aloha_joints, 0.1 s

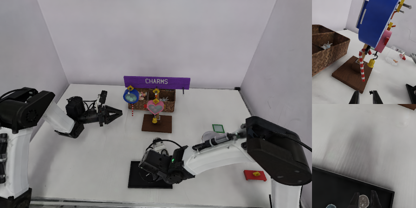R joints 72 114 64 -19 33 47, 211 -41 26, 61 12 -79, 29 -95 8, 12. L joints -13 126 52 69 61 -16, 411 154 118, 27 -96 -4, -90 -27 34, 16. Camera -163 -11 691, 75 0 -67, 2 -100 2
[-0.224, 2.192, 0.914, 1.207, 1.070, -0.284, 0.17, 1.260, 1.986, 1.111, -0.336, 0.574, 0.827, 0.13]

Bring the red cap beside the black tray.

[-0.224, 2.192, 0.914, 1.207, 1.070, -0.284, 0.17, 1.263, 1.926, 1.125, -0.331, 0.583, 0.825, 0.09]
